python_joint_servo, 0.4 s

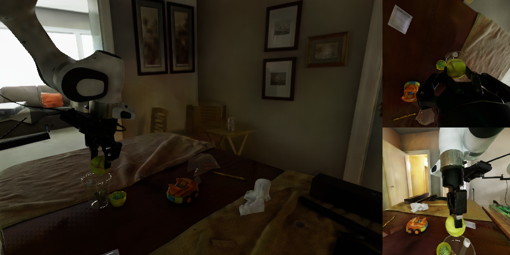R joints 17 6 10 -138 22 143 -10, 427 259 170, -9 22 -97, -34 91 24, 59. Camera 202 -444 480, 64 72 -27, 75 -66 1
arm.servo_j([0.297, 0.105, 0.173, -2.404, 0.386, 2.491, -0.176])
arm.gripper.move(0.059)

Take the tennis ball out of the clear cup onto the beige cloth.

arm.servo_j([0.176, 0.001, 0.049, -2.525, 0.219, 2.487, -0.310])
arm.gripper.move(0.035)
